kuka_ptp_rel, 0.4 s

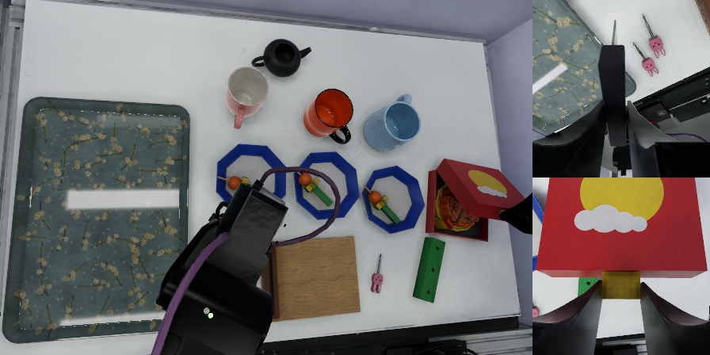R joints -21 89 81 -59 -4 -10, 310 -417 162, 39 -7 -92, -17 -99 0, 34. L joints -28 91 89 -78 2 6, 244 176 178, 14 -10 -98, -57 -82 1, 18. Camera 300 200 708, 15 -21 -97, -2 -98 21

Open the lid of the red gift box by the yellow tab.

R: PTP_REL {A1 -0.19, A2 0.50, A3 0.58, A4 -0.14, A5 -0.45, A6 -0.39}
R: GRIP(51.6)
L: GRIP(0.0)
